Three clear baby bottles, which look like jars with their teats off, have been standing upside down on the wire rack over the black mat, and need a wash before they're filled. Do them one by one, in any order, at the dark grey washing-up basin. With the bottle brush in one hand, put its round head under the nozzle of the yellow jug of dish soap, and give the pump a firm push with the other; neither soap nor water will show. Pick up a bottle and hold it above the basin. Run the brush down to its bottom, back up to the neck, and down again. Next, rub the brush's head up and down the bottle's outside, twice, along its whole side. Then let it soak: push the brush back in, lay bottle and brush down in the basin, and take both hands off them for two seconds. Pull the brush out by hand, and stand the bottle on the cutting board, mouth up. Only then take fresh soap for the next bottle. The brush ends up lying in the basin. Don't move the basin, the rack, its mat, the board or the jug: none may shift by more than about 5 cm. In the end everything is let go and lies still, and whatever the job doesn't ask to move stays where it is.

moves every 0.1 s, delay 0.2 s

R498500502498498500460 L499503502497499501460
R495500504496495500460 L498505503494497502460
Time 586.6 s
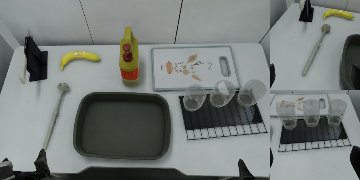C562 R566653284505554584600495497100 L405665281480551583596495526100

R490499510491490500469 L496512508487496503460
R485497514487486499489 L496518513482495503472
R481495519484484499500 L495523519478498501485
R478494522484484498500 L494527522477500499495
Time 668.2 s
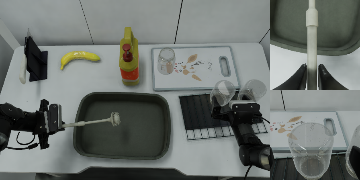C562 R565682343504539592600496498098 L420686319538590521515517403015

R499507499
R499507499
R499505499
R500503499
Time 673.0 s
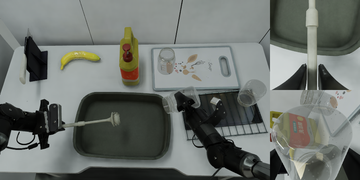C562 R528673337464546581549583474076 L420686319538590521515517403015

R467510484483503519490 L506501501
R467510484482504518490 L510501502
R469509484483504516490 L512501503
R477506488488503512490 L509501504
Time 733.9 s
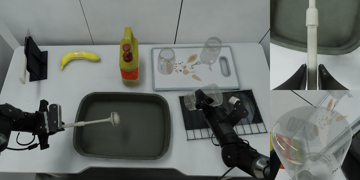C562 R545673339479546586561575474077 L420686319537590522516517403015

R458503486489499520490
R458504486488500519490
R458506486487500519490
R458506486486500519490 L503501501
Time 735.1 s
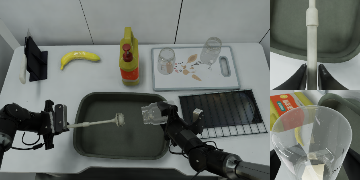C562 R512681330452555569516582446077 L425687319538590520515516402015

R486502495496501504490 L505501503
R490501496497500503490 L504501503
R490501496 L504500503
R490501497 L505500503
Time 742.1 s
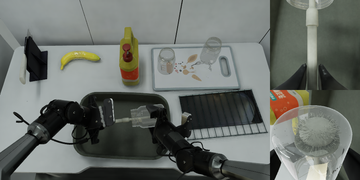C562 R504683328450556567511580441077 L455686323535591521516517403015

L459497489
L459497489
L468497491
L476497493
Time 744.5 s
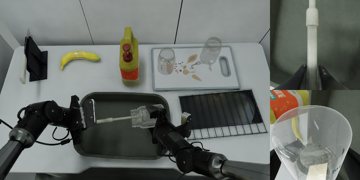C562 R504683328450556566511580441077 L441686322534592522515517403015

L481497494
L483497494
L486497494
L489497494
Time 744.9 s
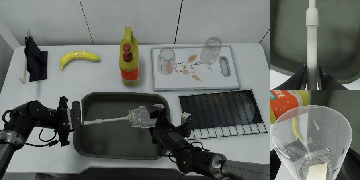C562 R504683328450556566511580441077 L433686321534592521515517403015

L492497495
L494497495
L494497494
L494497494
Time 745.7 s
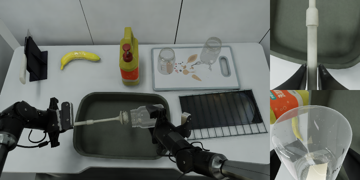C562 R504683328450556566511580441077 L427686320534592522515517403015

L502497496
L503498496
L503498496
L502498497
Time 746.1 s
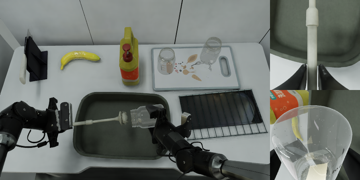C562 R504683328450556566511580441077 L427686320534591522515517403015

L501498497
L500499498
hold
hold
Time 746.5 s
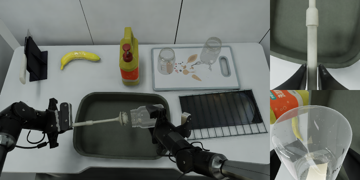C562 R504683328450556566511580441077 L427685319535591521515517403015

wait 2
L499499505
L498499510
L495497523
L492496534501500501490
L493495541
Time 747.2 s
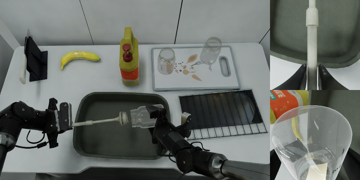C562 R504683328450556566511580441077 L427685320535591521515516403015

L495496542
L510497534
L524499526
L530500516
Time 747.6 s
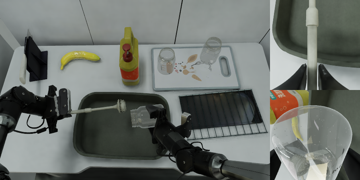C562 R504683328450556566511580441077 L426683333536591521515517403015

L528501512
L517501505
L509501499
L507502497
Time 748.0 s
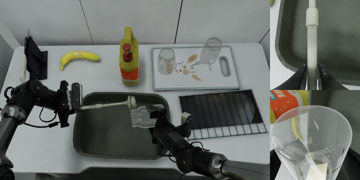C562 R504683328450556566511580441077 L436684335536591519514515402015

L510501496
L521501499
L531501502
L538501504
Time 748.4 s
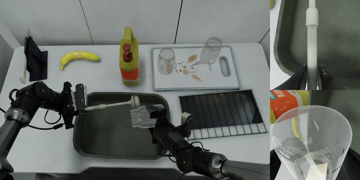C562 R504683328450556566511580441077 L439684334535591522517516403015

L540501506
L541502508501503501490
L541502508501503501490
L533502507501503501490
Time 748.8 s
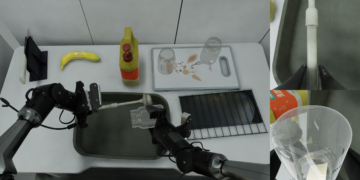C562 R504683327450556566512580441077 L451684335535591522518517403015

L525501505501503501490
L509501503501503501490
L498501501501503502490
L483501499501503502490
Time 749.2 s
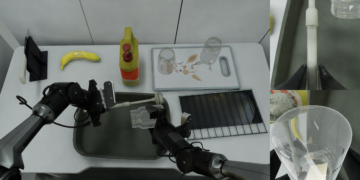C562 R504684327450556566512580441077 L459684335536591522518516403015

L472501498501503502490
L463501495501503502490
L461500493501503501490
L462499493
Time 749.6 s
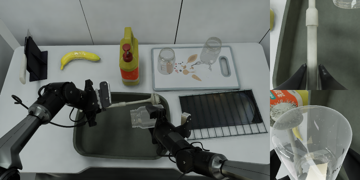C562 R504683327450556566511580441077 L451684335535591522517517403015

L462500493
L471500494
L479500495
L494500498
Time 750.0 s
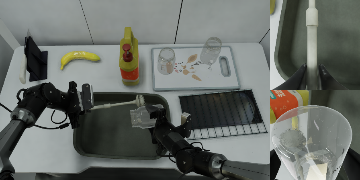C562 R504683327450556566511580441077 L438684334535591522517517403015

L506500499
L521500502
L532500504
L539500505
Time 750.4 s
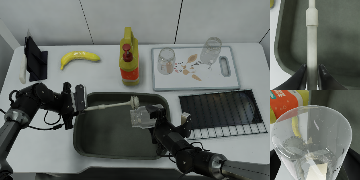C562 R503683327450556566511580441077 L438684334535591522517517403015

L541501507
L541501507
L541502507500503502490
L533502506
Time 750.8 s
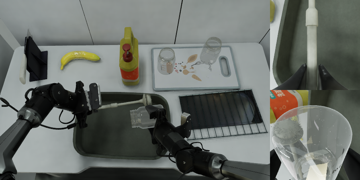C562 R503683327450556566512580441077 L451684335536591522518517403015

L525502505
L509501503501503501490
L498501501502503501490
L482501499502503502490
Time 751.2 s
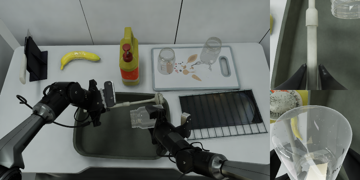C562 R503683327450556566512580441077 L459684335535591521518516403015

L471501497501503502490
L463501495501503501490
L461500493
L460500493
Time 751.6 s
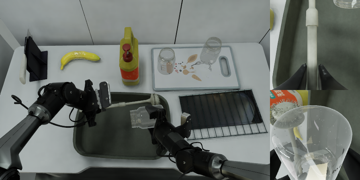C562 R503683327450556566512580441077 L451684335535591522517517403015

L460499493
L461500491
L462500489500502501490
L462500489
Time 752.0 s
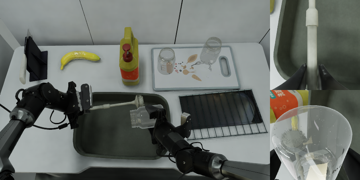C562 R503683327450556566512580441077 L437684334535591522517517403015

L461499490
L473501482
L486502475
L496503476
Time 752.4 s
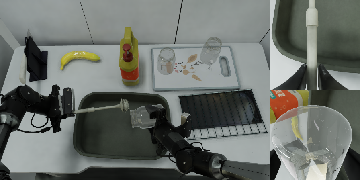C562 R503683327450556566511580441077 L425684330535591521516517403015

L504503481
L508502486
L510502489
L510501492
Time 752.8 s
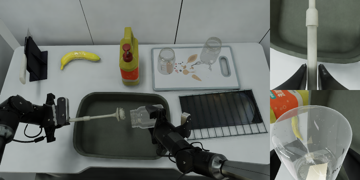C562 R503683327450556566511580441077 L425685322535591521514517402015

L508501495
L505501498
L505501501
L507500503
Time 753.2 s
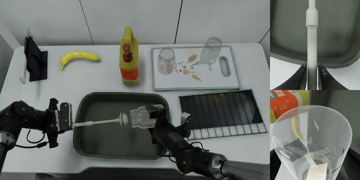C562 R503683327450556566511580441077 L428686319536591519514515402015

L508500504
L507500504
L504500504
L501500503
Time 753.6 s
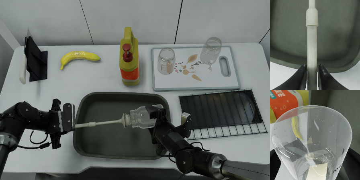C562 R503683327450556566511580441077 L430686319536591519514515402015

L499500503
L499500503
L499500504
L499500504
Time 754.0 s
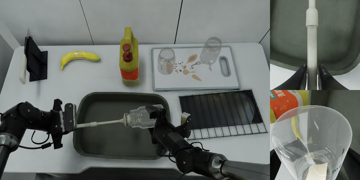C562 R503683327450556566511580441077 L431686319536591519514515402015

L499500503
L499500502
hold
hold
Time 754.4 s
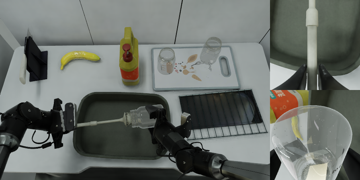C562 R503683327450556566511580441077 L431686319535591521515516402015

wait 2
L502499502
L505498503500500499490
L508498504
L509498504
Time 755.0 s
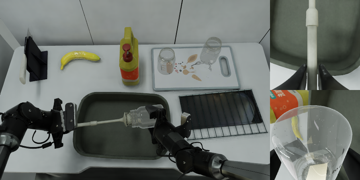C562 R503683327450556566511580441077 L431686319535591520515516402015

L507498504
L507498504
L507499503
L507499503
